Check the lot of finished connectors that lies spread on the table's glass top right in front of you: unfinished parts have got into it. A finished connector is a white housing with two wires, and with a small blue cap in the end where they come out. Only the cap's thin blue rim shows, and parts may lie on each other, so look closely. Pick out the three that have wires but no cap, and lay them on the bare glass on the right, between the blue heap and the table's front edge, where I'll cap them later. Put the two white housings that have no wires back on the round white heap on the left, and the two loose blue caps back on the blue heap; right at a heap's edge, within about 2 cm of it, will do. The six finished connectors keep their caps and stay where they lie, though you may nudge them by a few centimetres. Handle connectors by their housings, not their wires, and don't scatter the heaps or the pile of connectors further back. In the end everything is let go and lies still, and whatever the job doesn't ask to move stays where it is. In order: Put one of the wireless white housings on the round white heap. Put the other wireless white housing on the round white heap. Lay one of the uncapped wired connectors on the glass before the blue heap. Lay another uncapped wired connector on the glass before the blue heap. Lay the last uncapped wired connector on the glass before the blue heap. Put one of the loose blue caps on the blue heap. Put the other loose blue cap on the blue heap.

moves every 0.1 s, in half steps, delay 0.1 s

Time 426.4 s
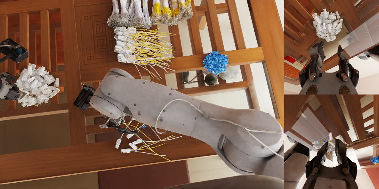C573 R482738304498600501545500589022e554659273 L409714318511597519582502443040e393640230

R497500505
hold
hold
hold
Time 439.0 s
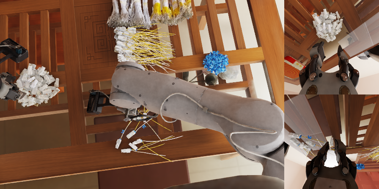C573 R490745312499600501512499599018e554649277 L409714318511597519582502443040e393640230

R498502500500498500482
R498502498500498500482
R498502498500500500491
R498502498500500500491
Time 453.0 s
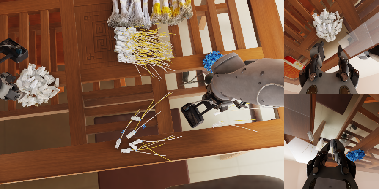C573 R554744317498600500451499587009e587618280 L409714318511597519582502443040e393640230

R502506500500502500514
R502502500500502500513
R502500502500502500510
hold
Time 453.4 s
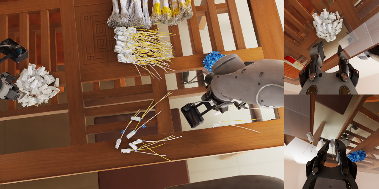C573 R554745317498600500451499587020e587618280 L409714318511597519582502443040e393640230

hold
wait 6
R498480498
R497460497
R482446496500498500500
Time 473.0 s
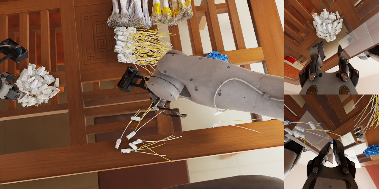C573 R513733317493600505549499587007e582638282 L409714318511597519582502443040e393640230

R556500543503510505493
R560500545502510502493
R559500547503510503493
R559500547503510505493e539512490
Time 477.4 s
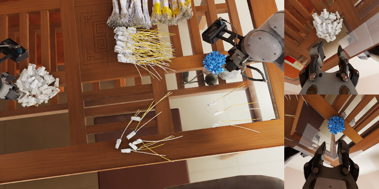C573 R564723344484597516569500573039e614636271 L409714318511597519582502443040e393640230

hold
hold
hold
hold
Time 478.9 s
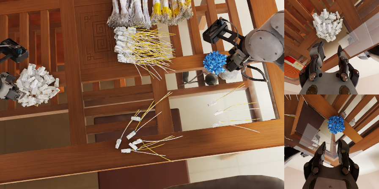C573 R564722344484597516569500573039e615637270 L409714318511597519582502443040e393640230

done
